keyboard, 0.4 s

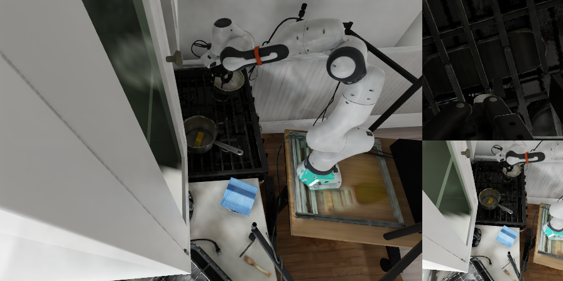R 35 906 876, -3 100 1, 98 3 -20, 41. Camera 1129, 0 86 51, 100 0 0

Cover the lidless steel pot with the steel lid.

> d34 r15 w82 i1 q2 x1
